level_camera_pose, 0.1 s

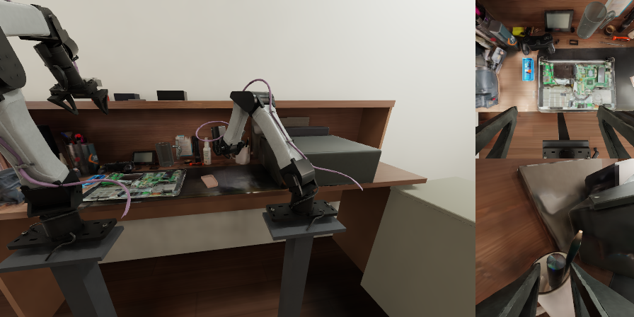R 19 214 899, 61 5 79, 74 34 -59, 33. L -506 28 598, -6 88 47, 99 0 14, 90. Camera 338, 0 32 95, 100 0 0
R505554475561505579574534441033 L373507399494588547599500514090

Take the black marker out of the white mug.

R505553476560506580574534442028
